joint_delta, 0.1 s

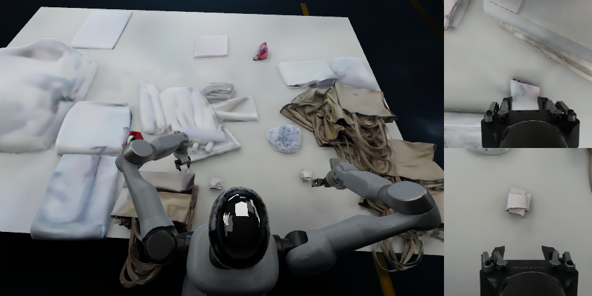R joints 82 35 -160 103 124 -29 4, 413 -483 142, 25 -1 -97, 0 -100 1, 68. L joints 151 58 -68 -69 -1 -26 43, 549 275 18, 0 2 -100, -44 90 1, 46. Camera -155 41 1343, 55 1 -84, 3 -100 2

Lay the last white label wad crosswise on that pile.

R500500500500500500500501 L493497500492499501504494
